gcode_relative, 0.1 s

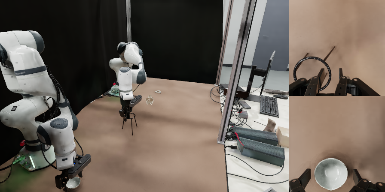R 284 -616 20, 0 0 -100, -15 -99 0, 88. L 349 -122 127, 0 -1 -100, -15 -99 1, 36. Camera 826 -1097 767, -31 86 -40, 94 33 0

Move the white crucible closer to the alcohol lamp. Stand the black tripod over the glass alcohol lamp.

T2 G91 G1 X-0.1 Y0.0 Z0.3 A0.0 B0.0 C0.0 S35.8
